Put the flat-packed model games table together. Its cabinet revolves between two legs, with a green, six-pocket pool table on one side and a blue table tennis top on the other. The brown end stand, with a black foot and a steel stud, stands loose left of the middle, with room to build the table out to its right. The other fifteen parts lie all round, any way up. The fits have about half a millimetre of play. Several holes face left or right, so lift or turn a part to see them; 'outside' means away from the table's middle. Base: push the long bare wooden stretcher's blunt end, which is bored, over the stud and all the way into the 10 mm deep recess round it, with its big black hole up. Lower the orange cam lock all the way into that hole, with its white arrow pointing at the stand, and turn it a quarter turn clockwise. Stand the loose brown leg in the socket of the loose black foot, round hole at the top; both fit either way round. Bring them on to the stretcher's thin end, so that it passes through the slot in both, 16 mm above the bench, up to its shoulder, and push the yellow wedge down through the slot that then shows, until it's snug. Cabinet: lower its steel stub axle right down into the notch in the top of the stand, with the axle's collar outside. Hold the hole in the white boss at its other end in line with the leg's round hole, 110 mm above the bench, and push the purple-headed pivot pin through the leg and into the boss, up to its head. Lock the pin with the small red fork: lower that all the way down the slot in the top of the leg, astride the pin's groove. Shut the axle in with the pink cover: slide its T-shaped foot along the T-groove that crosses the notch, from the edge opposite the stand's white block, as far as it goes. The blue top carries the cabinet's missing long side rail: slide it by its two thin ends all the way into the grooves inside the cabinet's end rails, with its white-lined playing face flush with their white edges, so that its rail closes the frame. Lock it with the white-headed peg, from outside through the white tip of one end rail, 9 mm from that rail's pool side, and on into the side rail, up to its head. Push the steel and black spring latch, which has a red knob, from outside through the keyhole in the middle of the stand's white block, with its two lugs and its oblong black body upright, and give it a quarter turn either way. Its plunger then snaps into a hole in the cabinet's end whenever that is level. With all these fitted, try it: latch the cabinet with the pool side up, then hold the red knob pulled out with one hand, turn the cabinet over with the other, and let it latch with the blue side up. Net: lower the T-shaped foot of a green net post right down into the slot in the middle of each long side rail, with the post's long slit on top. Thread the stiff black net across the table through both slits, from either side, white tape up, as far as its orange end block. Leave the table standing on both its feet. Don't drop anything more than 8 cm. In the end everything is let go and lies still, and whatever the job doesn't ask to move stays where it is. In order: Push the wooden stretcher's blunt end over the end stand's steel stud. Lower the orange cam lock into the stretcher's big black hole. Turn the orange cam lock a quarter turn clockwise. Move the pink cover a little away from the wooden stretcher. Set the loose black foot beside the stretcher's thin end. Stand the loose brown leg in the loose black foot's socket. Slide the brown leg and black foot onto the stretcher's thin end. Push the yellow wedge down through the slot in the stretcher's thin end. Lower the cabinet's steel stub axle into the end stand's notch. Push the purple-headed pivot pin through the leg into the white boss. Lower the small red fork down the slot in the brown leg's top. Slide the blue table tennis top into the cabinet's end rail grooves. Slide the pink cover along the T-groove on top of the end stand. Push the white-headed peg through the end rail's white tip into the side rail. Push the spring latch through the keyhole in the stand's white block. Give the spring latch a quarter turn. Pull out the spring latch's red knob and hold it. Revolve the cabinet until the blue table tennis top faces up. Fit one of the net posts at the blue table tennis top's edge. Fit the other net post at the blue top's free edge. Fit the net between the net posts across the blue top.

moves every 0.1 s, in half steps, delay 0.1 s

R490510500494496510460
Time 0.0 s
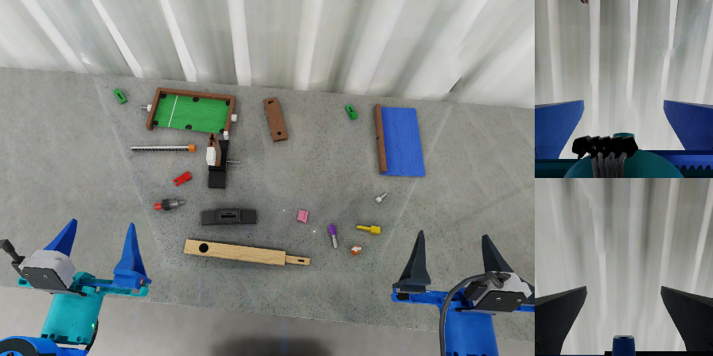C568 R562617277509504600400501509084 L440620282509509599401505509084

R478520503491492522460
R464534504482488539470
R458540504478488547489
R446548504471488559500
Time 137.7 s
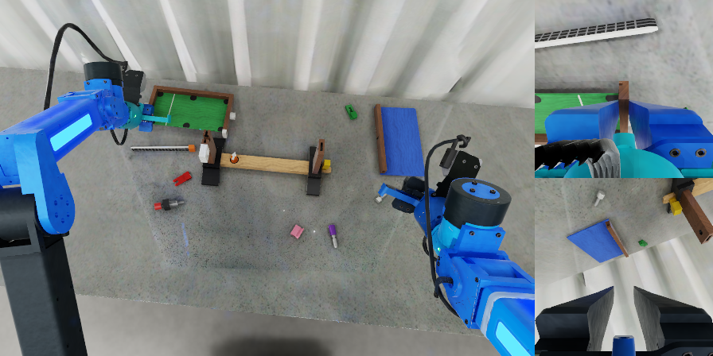C568 R563644307504564577409471529022 L426677363506589546401499514010

L589420478480500493491
L602424463474498493491
L600430452472496495491
L589432440470494497491
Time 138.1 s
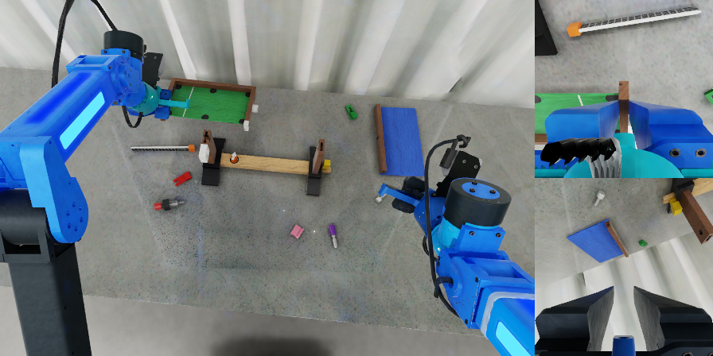C568 R563644307504564577409471529022 L441665359508593535401503515010

L585432434470494499491
L571440437476494501491
L557450441480496503491
L546456448482496505491
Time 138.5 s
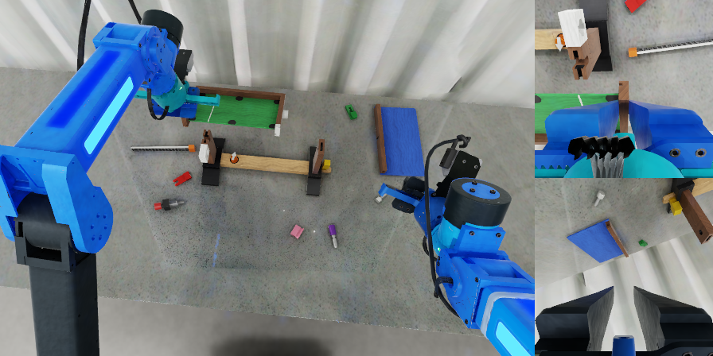C568 R563644307504564577409471529022 L457654348506598519401503514010

L528466465488494503491
L528468461488494503491
L532466455486496505491
L536462452488498505491
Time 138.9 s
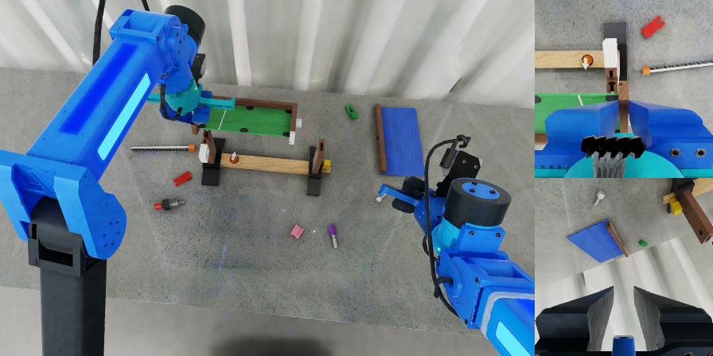C568 R563644307504564577409471529022 L463648340502600509401501512010

L527472467492498502491
L517484471492496502491
L513488473494496502491
L515488471494496504491
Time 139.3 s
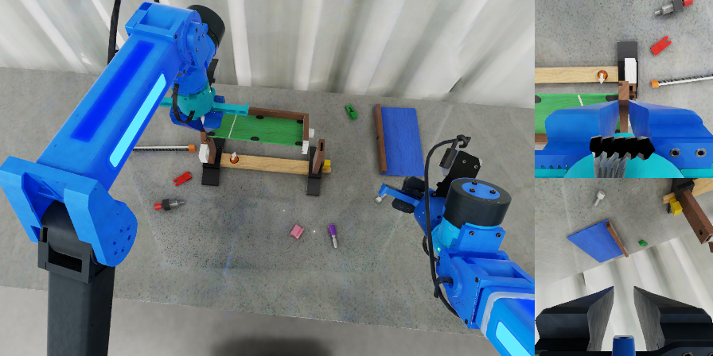C568 R563644307504564577409471529022 L468645333499600503401498512010

L517488473494498502491
L509490484
L502498494
L500506498
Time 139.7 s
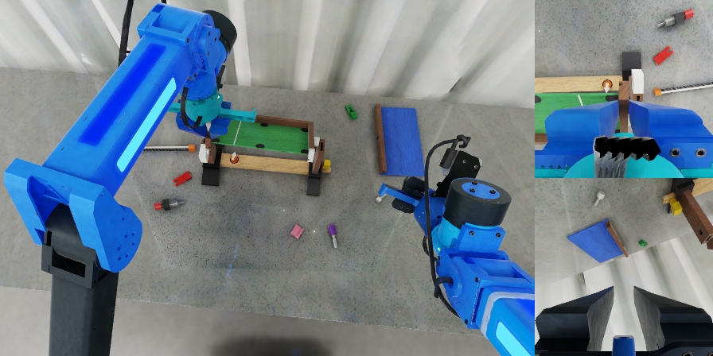C568 R563644307504564577409471529022 L471644330497600501401497512010

L498510500
L500508502
L500506504
L500504504
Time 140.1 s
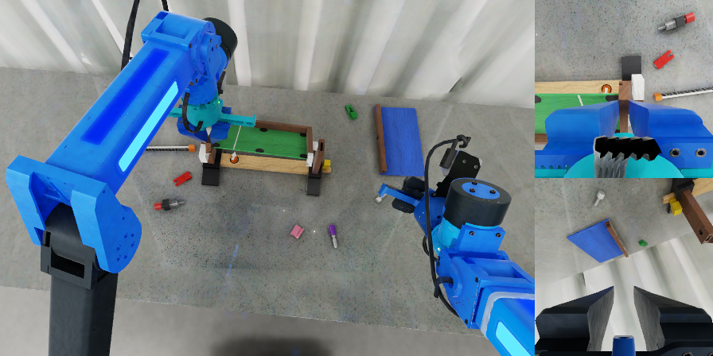C568 R563644307504564577409471529022 L471647329497600499401497512010

hold
L500494502
L500492502
L500492502
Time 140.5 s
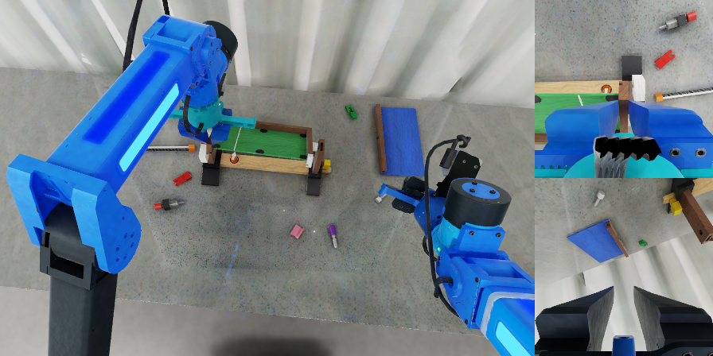C568 R563644307504564577409471529022 L471648329497600500401497512010

L500494502
L500494500
L502496500
hold
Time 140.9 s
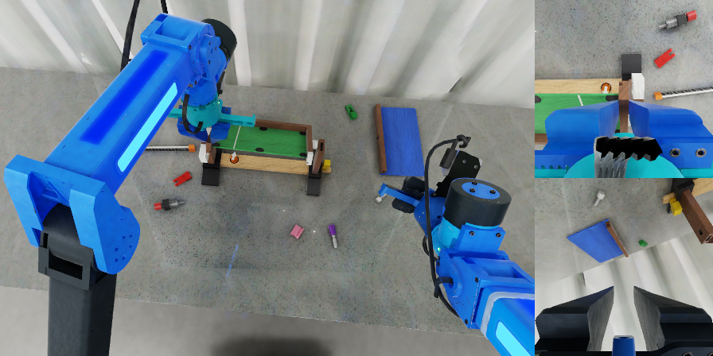C568 R563644307504564577409471529022 L470647330497600501401497511010

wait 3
L502506500
L500510498
L500512496
L502512498
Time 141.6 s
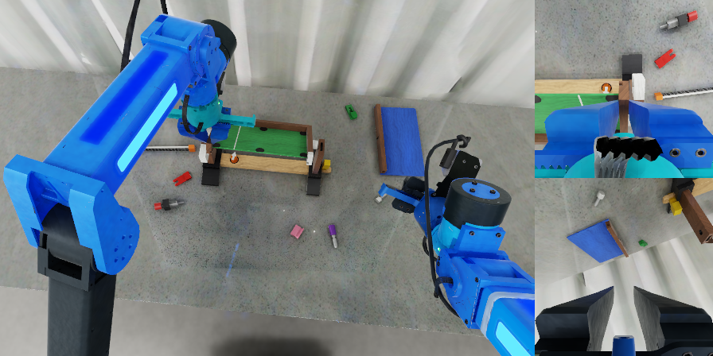C568 R563644307504564577409471529022 L471648329497600500401497511010

L504506502
L506504502
L504504500
L504504498
